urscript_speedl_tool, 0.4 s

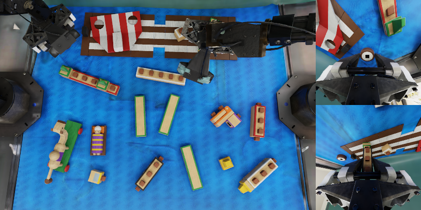R 154 598 334, 15 87 47, -93 -4 37, 31. L -311 652 352, 2 100 5, -70 5 -71, 51. Camera 678, 0 98 20, 100 0 0

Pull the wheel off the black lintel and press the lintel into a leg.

speedl(in_tool([0.001, 0.000, 0.001, 0.00, 0.00, 0.00]), a=5) # right
rq_move(255) # right
speedl(in_tool([0.000, -0.001, 0.002, -0.01, 0.00, 0.00]), a=5) # left
rq_move(216) # left
